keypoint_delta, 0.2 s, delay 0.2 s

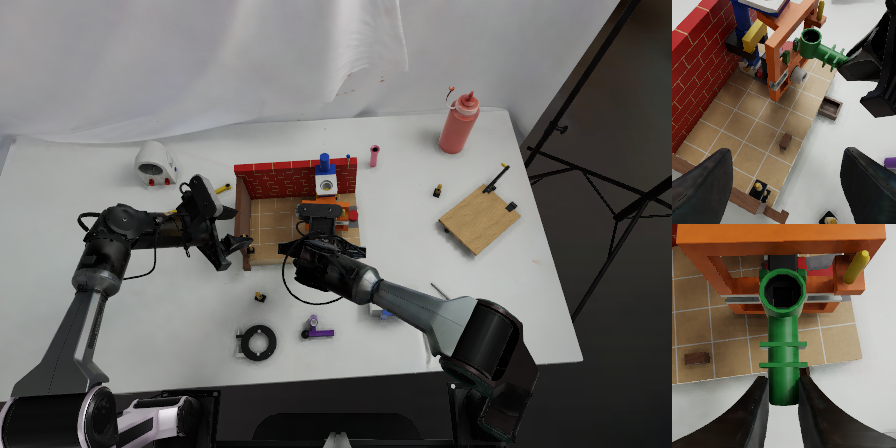R -31 784 321, 1 87 50, 100 2 -5, 17. L -190 699 320, 61 72 35, 51 -1 -86, 61. Camera 940, -1 91 42, 100 1 0

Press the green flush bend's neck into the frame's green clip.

R503500528516500500482500502 L500500500502500496498500504
